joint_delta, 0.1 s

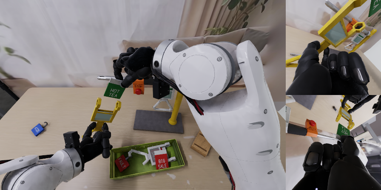R joints -57 -79 65 -115 -49 12 62, 454 65 378, -16 75 -64, -98 -21 0, 1, tips 1 -145 194, 15 -150 191, -4 -123 119, -5 -129 104, 21 -117 96. L joints 63 -23 -19 -124 177 -23 0, 432 161 181, 94 30 -16, 20 -87 -46, 21, tips -14 142 202, 6 165 190, -4 127 108, 4 136 94, 15 128 80. Camera 162 -9 622, 70 1 -72, 0 -100 -1

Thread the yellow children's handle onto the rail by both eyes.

R498500499504505491497499t500500500i500500500l500500500 L499500500500501498499479t500500500i500500500
